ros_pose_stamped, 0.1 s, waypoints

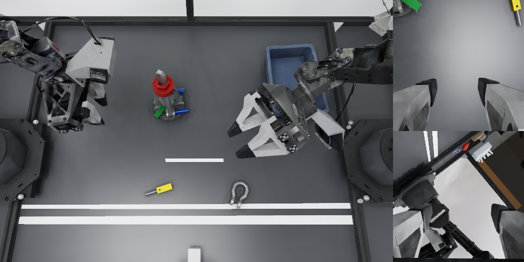R -6 -83 224, -49 77 -42, -76 -13 64, 57. L 71 186 175, -15 -30 -94, -99 -1 16, 40. Camera -130 -14 704, 29 1 -96, 0 -100 -1
right_pose: {position: {x: -0.0061, y: -0.0827, z: 0.2240}, orientation: {x: -0.530, y: 0.656, z: 0.535, w: 0.061}}
right_gripper: {position: 0.0572}
left_pose: {position: {x: 0.0713, y: 0.1865, z: 0.1749}, orientation: {x: 0.710, y: -0.684, z: 0.049, w: 0.162}}
left_gripper: {position: 0.0400}

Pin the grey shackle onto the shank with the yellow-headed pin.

right_pose: {position: {x: -0.0025, y: -0.1008, z: 0.2256}, orientation: {x: -0.583, y: 0.628, z: 0.505, w: 0.101}}
right_gripper: {position: 0.0574}
left_pose: {position: {x: 0.0440, y: 0.1922, z: 0.1740}, orientation: {x: 0.720, y: -0.677, z: 0.016, w: 0.149}}
left_gripper: {position: 0.0397}
